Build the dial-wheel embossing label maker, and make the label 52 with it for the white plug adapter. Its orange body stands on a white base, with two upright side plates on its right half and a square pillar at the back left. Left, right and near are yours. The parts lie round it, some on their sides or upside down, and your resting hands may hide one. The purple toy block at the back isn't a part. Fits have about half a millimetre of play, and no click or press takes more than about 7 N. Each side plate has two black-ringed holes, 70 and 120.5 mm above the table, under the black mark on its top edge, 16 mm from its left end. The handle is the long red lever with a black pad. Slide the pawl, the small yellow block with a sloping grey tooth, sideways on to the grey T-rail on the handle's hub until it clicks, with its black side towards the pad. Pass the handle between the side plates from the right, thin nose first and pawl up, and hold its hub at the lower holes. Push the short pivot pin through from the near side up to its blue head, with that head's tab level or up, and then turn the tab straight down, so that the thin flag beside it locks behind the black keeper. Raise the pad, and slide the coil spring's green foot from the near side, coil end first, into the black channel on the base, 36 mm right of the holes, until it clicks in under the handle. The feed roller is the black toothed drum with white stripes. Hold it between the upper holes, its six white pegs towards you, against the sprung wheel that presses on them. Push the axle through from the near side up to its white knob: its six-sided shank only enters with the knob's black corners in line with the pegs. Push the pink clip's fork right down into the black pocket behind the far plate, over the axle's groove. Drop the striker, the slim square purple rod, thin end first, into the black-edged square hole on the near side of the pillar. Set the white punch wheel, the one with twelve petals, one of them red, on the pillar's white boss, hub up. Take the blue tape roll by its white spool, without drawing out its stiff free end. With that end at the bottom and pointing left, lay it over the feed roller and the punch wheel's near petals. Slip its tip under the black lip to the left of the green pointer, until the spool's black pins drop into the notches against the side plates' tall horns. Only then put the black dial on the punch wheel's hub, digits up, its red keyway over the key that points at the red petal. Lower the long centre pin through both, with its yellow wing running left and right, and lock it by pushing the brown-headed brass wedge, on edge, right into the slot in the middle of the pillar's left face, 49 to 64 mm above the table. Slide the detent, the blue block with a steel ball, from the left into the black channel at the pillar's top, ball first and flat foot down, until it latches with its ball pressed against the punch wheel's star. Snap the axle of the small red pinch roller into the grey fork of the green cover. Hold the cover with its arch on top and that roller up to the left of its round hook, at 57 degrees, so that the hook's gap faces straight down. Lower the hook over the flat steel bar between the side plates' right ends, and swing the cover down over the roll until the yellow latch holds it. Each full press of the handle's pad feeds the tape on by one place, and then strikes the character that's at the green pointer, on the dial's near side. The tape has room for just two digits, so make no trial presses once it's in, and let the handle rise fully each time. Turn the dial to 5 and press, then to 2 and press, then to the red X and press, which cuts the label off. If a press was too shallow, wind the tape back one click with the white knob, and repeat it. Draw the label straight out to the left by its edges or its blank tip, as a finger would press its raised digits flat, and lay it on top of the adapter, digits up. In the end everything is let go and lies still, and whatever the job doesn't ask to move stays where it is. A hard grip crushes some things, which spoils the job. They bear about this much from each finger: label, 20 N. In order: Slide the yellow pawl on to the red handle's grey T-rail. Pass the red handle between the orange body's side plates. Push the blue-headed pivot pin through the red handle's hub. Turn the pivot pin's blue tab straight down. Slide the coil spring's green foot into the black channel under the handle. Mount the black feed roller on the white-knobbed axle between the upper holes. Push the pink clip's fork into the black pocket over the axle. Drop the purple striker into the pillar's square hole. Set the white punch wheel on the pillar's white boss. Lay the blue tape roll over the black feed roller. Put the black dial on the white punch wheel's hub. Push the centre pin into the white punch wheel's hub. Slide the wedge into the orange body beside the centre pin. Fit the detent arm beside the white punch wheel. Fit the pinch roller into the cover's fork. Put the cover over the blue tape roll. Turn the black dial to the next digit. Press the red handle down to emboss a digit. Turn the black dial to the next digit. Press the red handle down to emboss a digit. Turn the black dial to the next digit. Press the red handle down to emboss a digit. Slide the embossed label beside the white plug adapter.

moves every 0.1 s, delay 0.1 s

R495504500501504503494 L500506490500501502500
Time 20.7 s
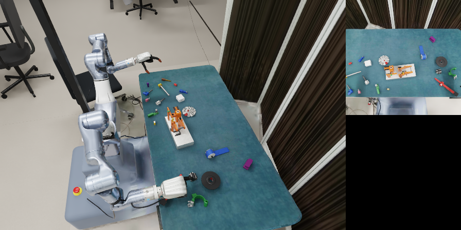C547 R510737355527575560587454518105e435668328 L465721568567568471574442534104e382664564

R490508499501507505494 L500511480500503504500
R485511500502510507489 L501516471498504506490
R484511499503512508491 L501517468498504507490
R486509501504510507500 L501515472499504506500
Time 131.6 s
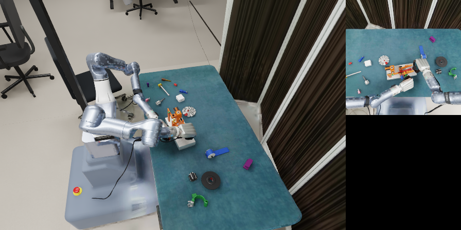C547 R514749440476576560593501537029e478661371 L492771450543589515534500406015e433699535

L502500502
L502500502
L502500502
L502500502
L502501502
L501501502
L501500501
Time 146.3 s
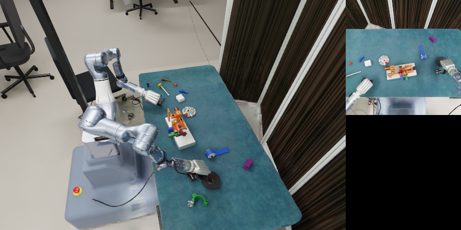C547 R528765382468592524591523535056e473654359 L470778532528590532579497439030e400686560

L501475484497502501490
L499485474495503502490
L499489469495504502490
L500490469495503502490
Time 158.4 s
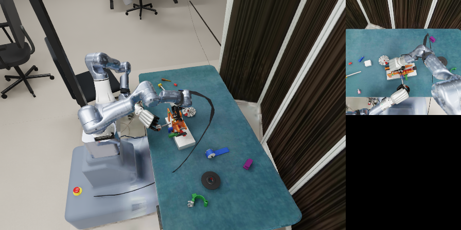C547 R505742465481585450470544585040e474649413 L475753453562579496535468412030e417704544

R500505501
R499505501
R500505501
R500505500
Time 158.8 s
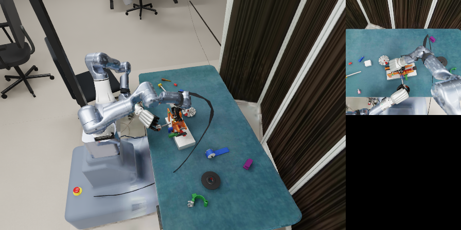C547 R505744466481585450470544585040e474649413 L475753453562579496535468412030e417704544

R500505500
R500505501
R500505501
R500505500
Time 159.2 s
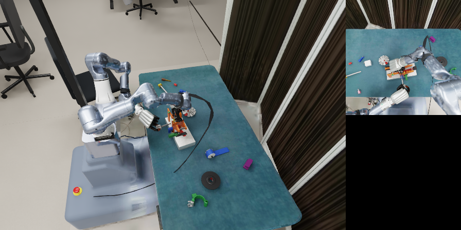C547 R505746466481585450470544585040e474651413 L475753453562579496535468412030e417704544

R500505500
R500505501
R500505501
R500505501
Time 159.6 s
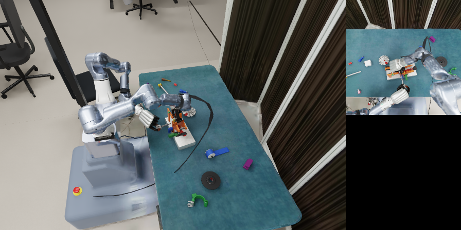C547 R505748466481585450470544585040e475653413 L475753453562579496535468412030e417704544

R500505500
R500506500
R500507501
R500507501
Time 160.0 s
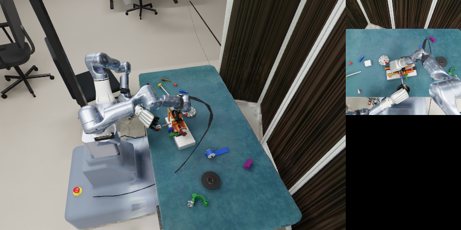C547 R505751465481585450470544585040e475655414 L475753453562579496535468412030e417704544

R500505501
R500504500
R500503500
hold
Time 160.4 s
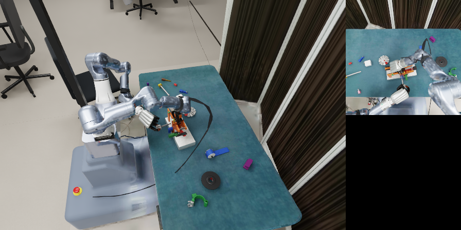C547 R505753465481585450470544585040e475656414 L475753453562579496535468412030e417704544

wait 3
R500500500
R501500499
R501500498
R501500497
R501499498
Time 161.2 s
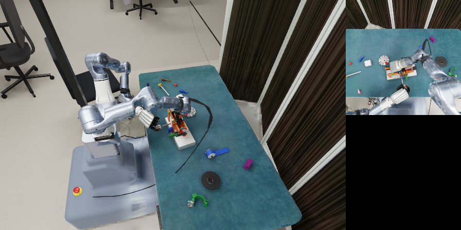C547 R505753465481585450470543585040e475656414 L475753453562579496535468412030e417704544

R501499498
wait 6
L503500501
L506501502499500499490
L507501502
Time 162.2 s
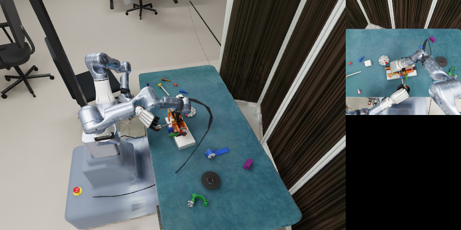C547 R505752465481585451470543585040e475656413 L476754453562579495535467412030e417704544

L505500501
L503499500
L503499501
L504499501
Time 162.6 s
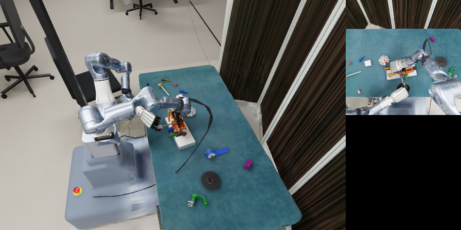C547 R505752465481585450470543585040e475656413 L478754454562578495535466412030e418703543

L504500502
L503500502
L503500502
L504500502
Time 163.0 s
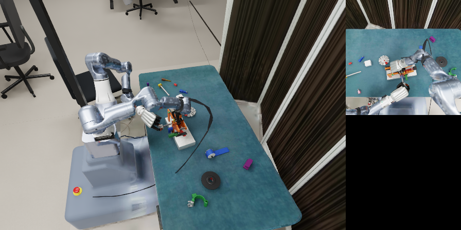C547 R505752465481585450470543585040e475656413 L479754454562578495535466412030e419703543

L504500502
L504500502
L503501502
L503501502
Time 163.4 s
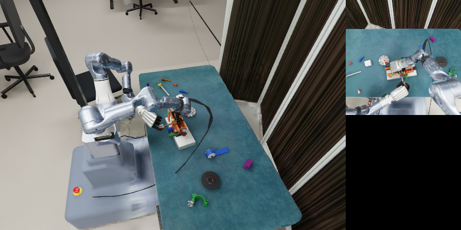C547 R505753465481585450470543585040e475656413 L480754454562578495535466412030e420703543

L505500503
L507500504
L508500504
L507501504
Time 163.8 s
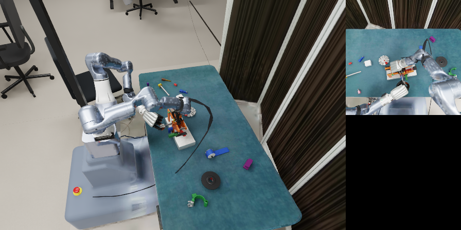C547 R505753465481585450470543585040e475656413 L482753455563578494534466412030e421702543

L507501504
L507501504
L507501504
L507501504
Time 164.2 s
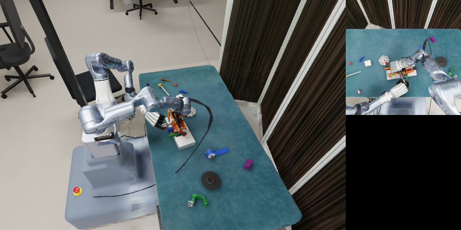C547 R505753465481585450470543585040e475656413 L485753456563578494534466412030e422701543

L505501503
L502501501
hold
hold
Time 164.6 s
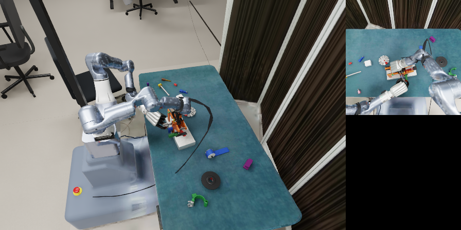C547 R505753465481585450470543585040e475656413 L486753457563578495534466412030e423700543

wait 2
R500500500500500501517
R500500500500500501517
R500500501501500500513
R500501500500500500505
hold
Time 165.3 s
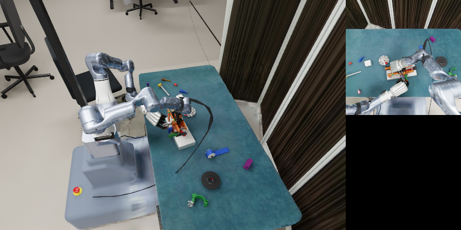C547 R505752465481585451470543585046e475657413 L486753457563578495535466412030e423700543

hold
hold
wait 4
L503500502
L506500503
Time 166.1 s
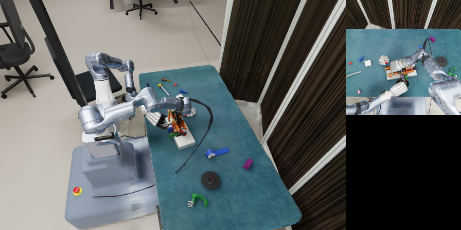C547 R505753465481585450470543585046e475657413 L486753457562578494535466413030e423700543

L505500502
L505500502
L506500502
L507500503
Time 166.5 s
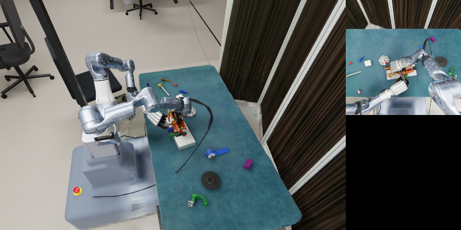C547 R505753465481585450470543585046e475657413 L488754458562578495535466413030e424700543

L507500503
L500500500
L500500500
hold
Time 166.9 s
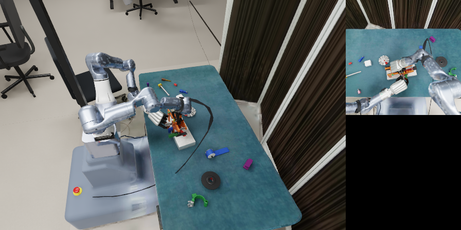C547 R505753465481585450470543585046e475657413 L489754458563578495534467412030e425699543

hold
hold
L499499500495500498490
L498498499490501497490
L500498500494501497490
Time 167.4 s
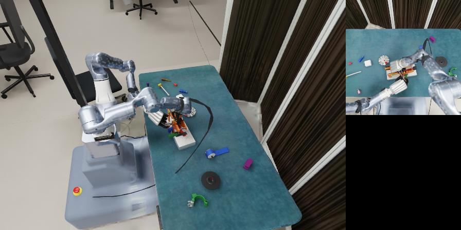C547 R505753465481585450470543585047e475657413 L489754458564576489534460415030e425700542

L504498501
L503499501
L505499502
L507499502
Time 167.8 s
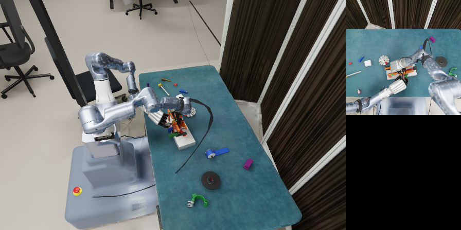C547 R505753465481585450470543585047e475657413 L490754458564576488533458415030e425701541

L509499503
L500500500
L500500500500500500490
hold
